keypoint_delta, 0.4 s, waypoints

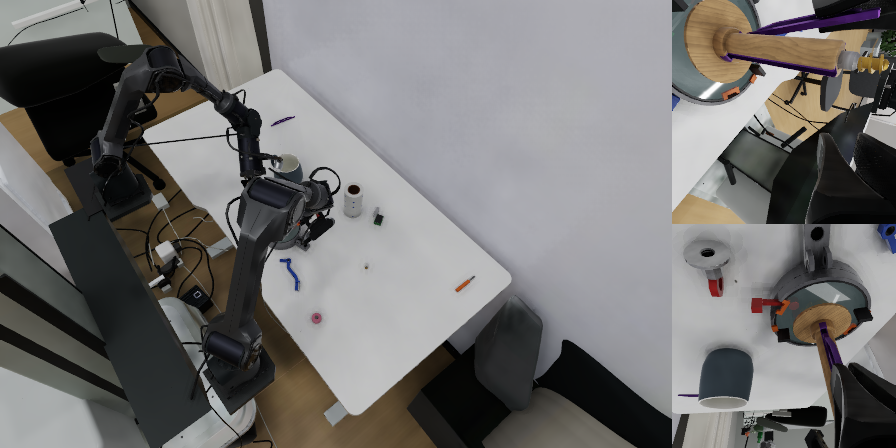R -128 968 659, -42 84 34, -69 -5 -72, 4. L -218 929 677, 9 57 -82, 15 -82 -55, 20. Camera 1095, 0 84 55, 100 0 0

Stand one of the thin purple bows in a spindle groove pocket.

R495501501495499497503500502 L500500500501497497500504502
